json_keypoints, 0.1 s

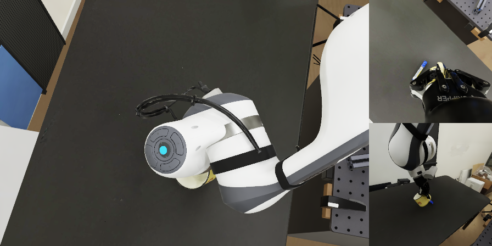R 469 176 142, -27 -27 -92, -69 72 -1, 14. Camera 511 386 989, 5 -30 -95, -99 -17 0
{"arm": {"points": [501.4, 208.6, 252.4, 480.3, 163.8, 141.8, 457.0, 188.0, 141.5]}}

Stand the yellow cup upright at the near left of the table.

{"arm": {"points": [472.4, 230.4, 250.7, 454.1, 203.9, 134.7, 441.8, 220.2, 134.7]}}
